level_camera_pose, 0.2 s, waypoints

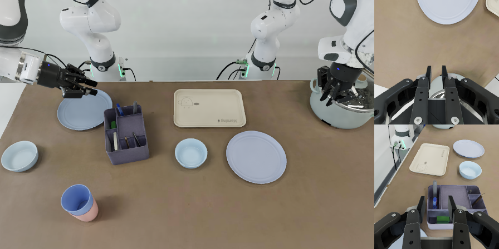R -301 642 605, 81 56 15, 20 -3 -98, 39. L 442 595 525, 7 100 1, -46 2 89, 21. Camera 886, 2 81 58, 100 -2 0
R425661401581556515520497402039 L611649381507600501454502589021

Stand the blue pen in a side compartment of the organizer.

R423661401580557518522500402040
